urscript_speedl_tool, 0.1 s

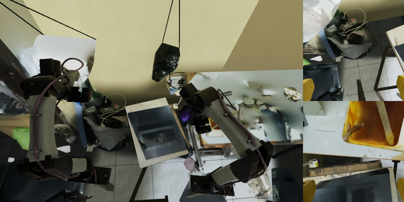R 250 702 365, 32 93 19, 14 16 -98, 94. L -320 609 428, 4 87 49, 100 -1 -7, 94. Camera 916, 2 83 55, 100 -2 0

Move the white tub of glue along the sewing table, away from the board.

speedl(in_tool([-0.006, 0.003, 0.023, -0.10, 0.03, 0.06]), a=5) # right
rq_move(0) # right
speedl(in_tool([0.000, 0.000, 0.000, 0.00, 0.00, 0.00]), a=5) # left
rq_move(0) # left
